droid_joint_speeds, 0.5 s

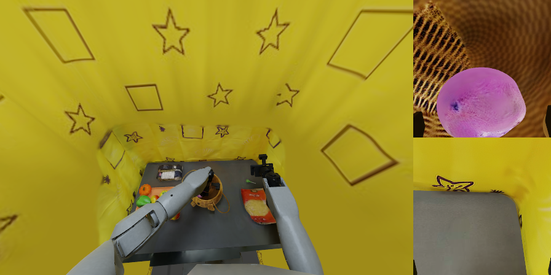R joints 7 -8 -1 99 -1 -41 1, 588 -290 254, 78 -7 -63, 1 -99 12, 89. L joints 28 19 -59 -67 -50 33 77, 494 81 82, -10 13 -99, -98 14 12, 83. Torso joints -66. Base. Camera 158 61 985, 69 0 -73, 0 -100 0

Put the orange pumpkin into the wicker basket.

[0.00, 0.00, 0.00, 0.00, 0.00, 0.00, 0.00, 0.01, -0.07, 0.24, 0.17, -0.63, 0.14, 0.10, 0.17, 0.07, 0.000, 0.000, 0.000, 0.000]
